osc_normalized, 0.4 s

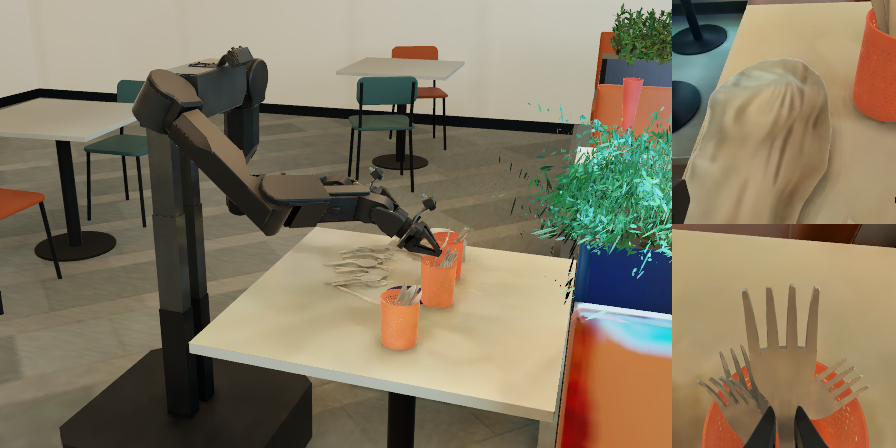R 634 -30 136, 82 11 -56, 14 -99 0, 9. L 440 251 117, 92 5 -38, 4 -100 -2, 99. Camera 1003 -1722 833, -33 88 -34, 94 35 0

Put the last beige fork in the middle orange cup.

[0.001, 0.003, -0.002, 0.000, 0.000, 0.000, 0.93, 0.000, 0.000, 0.000, 0.000, 0.000, 0.000, -0.98]
